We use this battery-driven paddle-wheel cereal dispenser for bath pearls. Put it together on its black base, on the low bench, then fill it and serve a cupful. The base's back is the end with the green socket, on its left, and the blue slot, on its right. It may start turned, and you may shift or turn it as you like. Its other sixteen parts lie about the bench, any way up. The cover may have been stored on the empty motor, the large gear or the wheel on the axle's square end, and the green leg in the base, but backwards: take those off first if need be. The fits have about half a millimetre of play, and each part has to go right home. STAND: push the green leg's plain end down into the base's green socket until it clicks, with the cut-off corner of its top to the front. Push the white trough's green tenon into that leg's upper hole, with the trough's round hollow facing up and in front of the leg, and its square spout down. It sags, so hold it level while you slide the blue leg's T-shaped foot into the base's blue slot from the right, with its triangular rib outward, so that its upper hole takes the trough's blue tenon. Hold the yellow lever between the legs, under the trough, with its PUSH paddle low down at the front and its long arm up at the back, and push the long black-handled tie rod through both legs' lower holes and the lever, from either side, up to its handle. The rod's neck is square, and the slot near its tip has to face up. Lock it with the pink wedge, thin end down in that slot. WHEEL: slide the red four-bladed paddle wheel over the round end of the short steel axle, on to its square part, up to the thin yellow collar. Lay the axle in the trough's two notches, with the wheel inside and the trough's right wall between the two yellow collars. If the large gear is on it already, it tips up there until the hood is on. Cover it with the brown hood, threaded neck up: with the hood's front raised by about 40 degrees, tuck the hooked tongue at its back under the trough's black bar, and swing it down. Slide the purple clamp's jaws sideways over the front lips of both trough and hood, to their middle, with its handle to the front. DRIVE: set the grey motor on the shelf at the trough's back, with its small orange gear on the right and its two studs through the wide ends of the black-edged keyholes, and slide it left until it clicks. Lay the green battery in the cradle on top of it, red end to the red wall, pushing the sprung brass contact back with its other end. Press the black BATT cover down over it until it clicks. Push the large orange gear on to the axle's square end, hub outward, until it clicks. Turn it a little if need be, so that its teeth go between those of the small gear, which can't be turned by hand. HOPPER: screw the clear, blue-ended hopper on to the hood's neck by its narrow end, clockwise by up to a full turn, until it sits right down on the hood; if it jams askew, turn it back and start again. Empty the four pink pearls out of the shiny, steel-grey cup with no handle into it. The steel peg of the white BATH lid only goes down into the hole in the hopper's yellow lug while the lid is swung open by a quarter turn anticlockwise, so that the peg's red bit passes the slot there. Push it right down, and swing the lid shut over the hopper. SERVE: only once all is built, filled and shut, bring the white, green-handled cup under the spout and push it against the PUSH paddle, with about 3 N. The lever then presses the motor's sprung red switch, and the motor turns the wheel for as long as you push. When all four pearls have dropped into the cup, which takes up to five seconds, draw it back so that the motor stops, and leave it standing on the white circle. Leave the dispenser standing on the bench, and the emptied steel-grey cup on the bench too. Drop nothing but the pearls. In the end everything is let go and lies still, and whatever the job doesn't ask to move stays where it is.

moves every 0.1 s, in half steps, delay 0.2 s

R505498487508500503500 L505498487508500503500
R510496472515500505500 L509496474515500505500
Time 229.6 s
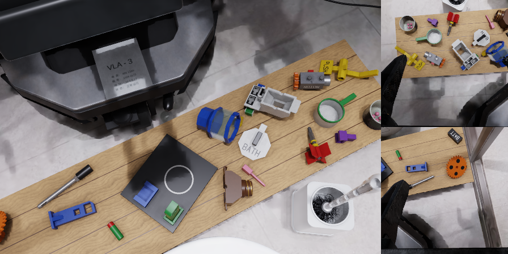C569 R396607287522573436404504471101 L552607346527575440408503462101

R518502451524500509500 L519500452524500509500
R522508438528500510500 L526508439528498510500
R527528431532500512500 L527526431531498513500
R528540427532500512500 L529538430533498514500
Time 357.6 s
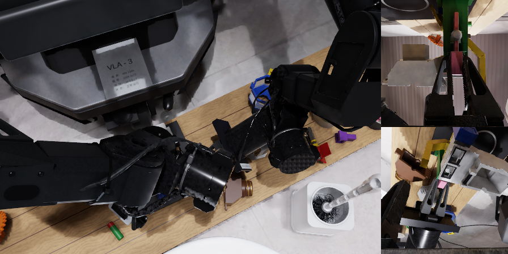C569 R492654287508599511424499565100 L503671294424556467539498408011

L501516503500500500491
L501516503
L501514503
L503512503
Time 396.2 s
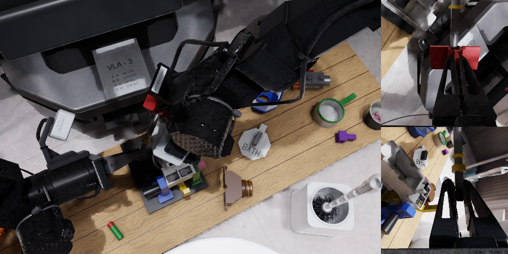C569 R480640292585526547543414470008 L487635308452587513418450527003

L501502492
L502502490
L500502489
L500502489
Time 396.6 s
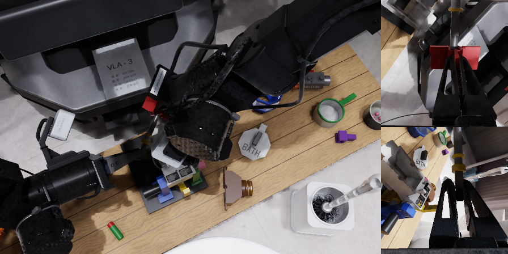C569 R480640292585526547543414470008 L487635308452587514417450527003

L500502489
L498502489
L500502489
L499500491
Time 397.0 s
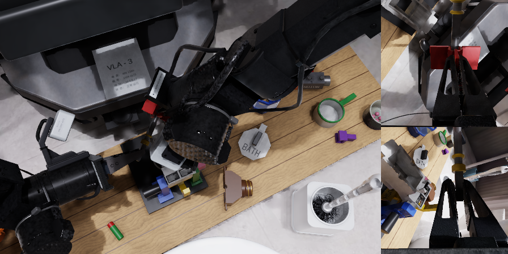C569 R480640292585526547543415470008 L487635307453587515417451527003

L499500491
L499500491
L499500491
L498500493
hold
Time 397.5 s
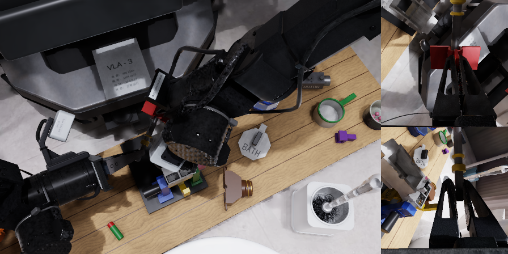C569 R480640292585526547543414470008 L486636306453587514417451527003

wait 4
L499502496
L498502489
L497502486
L495502485
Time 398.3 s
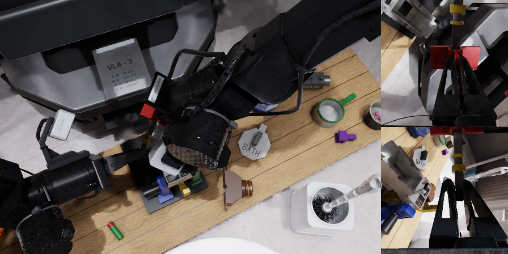C569 R480640292585526547542414471008 L486636305452587513417450527003

L498502489
L496502488
L496502488
L497502490
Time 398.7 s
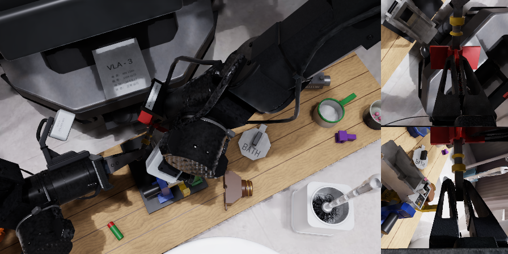C569 R480640292585526547542414471008 L485636302452587513417450527003

L499500496
hold
hold
hold
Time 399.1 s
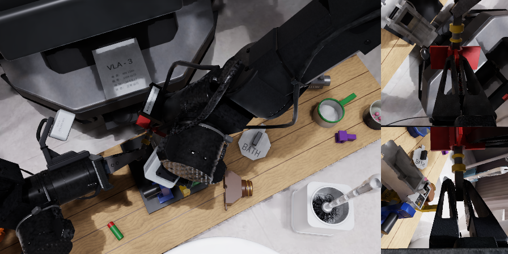C569 R480640292585526547542414471008 L485636301452587513417450526003

L498502495
L496502488
L495502485
L492502487
L495500492
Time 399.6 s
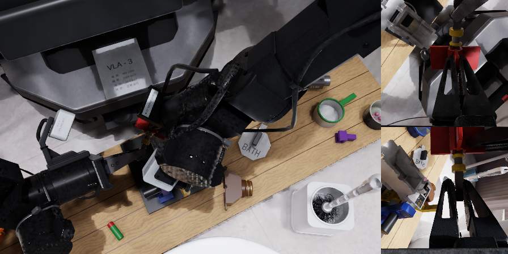C569 R480640292585526547542414471008 L484636300452587513417450527003

L497500497
hold
hold
hold
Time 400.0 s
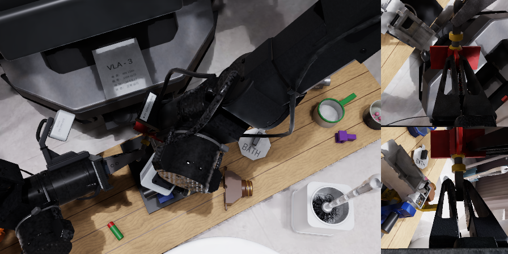C569 R480640292585526547543414471008 L484637299452587514417450527003

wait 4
L499500497498500499515
L499500497498500499515
L500498500498500499511
hold
hold
hold
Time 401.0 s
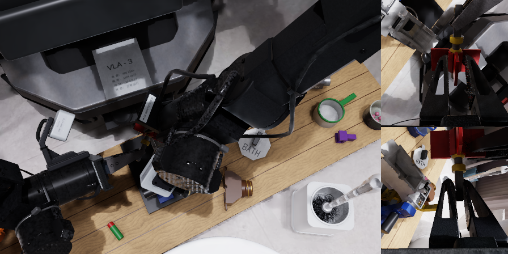C569 R480640292585526547543414470008 L483637298452587513417451527016

hold
L506488500
L513476498
L524454492
L532440488
L522456487
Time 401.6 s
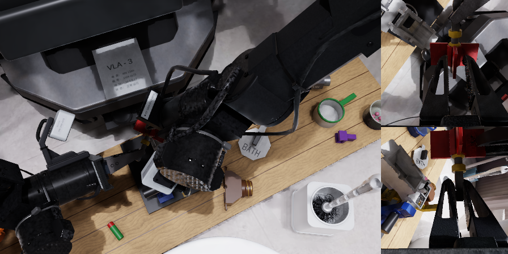C569 R480640292585526547543414470008 L485634299453587514417451527016

L510482491
L500500500
hold
hold
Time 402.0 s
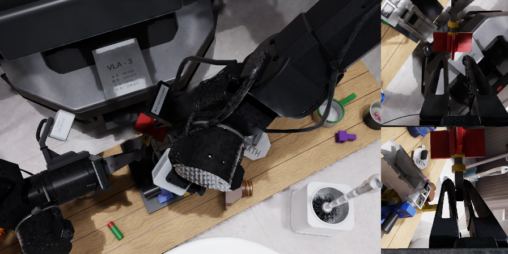C569 R480640292585526547543414470008 L488627297452587512417451527016

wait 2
R499506504510504512493 L506506500508484501510
R497510509520510526493 L511512500515468501510
R496516511528516540493 L522520499522454499521
R495516513532520546493 L526524499526444499516
R495516513534526548493 L529524498529438498524
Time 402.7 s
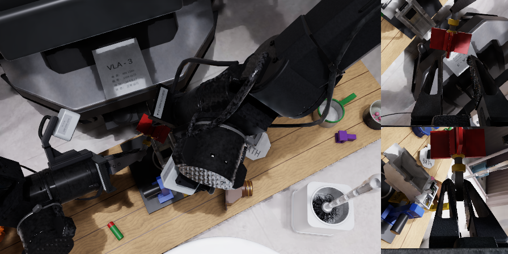C569 R480642292584532545550423460008 L489629298451586512415449511029

R495516513534528548493 L530524500529438498516
R495516513531530545493 L530524500528440499524
R495516513529532544493 L529526502528442499517
R495516515529534544493 L530526500528440499525
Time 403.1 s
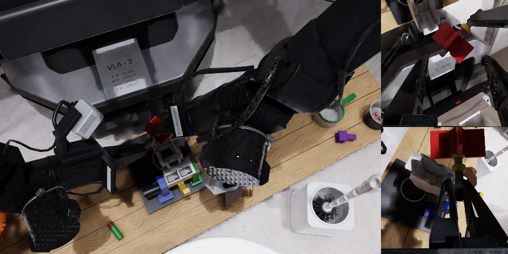C569 R480646294578549539561457434008 L493634298447584508419453464059

R495516513527536542493 L527526501529440502517
R498520510520530533493 L529528502529440502522
R499526508515524524493 L528530504529442502514
R499524504506512513493 L528530504531442503508
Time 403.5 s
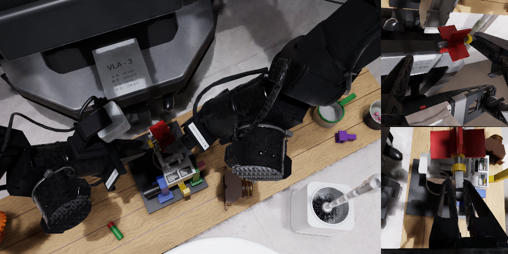C569 R479650295569565532549489414008 L497639299444582503444465425090

R497520501501504504493 L529528502530442505500
R499514497 L528530504530442505500
R498510495 L528530504532442505500
R498508495 L524526504526454505500
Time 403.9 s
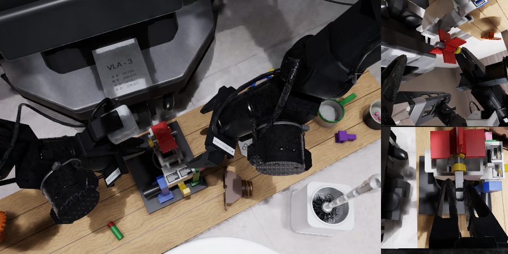C569 R478653297566569531543498410008 L501644299441581497482483403100

R498504495 L520520503518466502500
R497504497 L512510502508482501500
R498502495 L506504500
R498502495 L504502499
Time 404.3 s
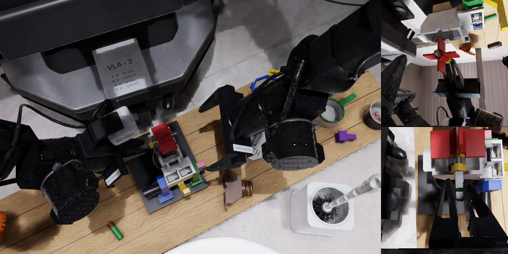C569 R478654297566569530543498410008 L505648300440580493511499401100

L505502498
L504502499
L505502498
hold
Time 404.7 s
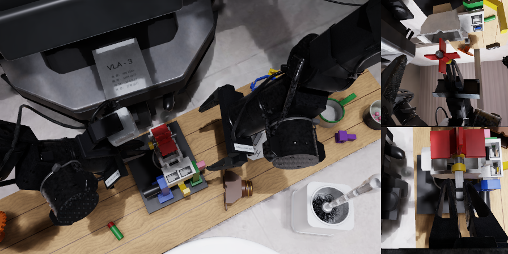C569 R478654297566569530543498410008 L505648300440580492512499401100

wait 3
R500504500
R502506501
R500508500
R503506499
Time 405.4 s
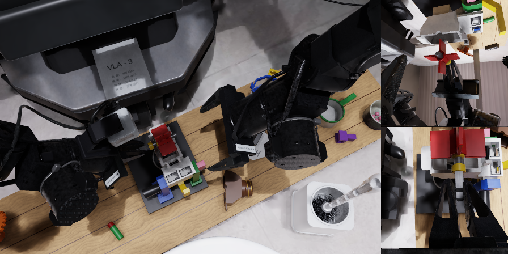C569 R478655297566569530543498410008 L505648300440580492513499401100

R503506497
R504506495
R503508497
R503508497
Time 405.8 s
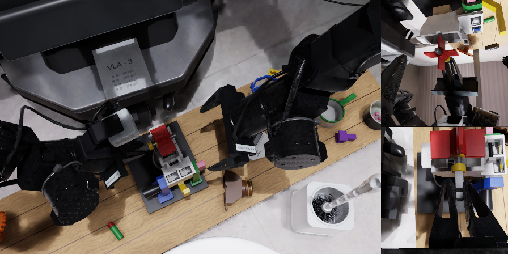C569 R478656297565570530543498410008 L505648300440580492513499401100

R504506499
R503506497
R503506497
R503506497
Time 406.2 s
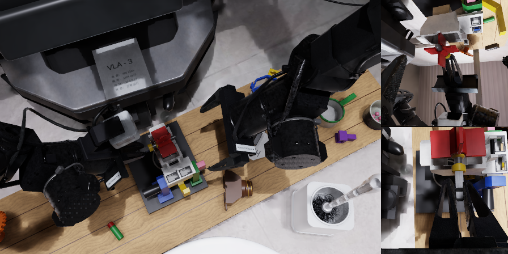C569 R478658297565570530543498410008 L505648300440580492513499401100

R504508499
R504508499
R503504497
R503500497
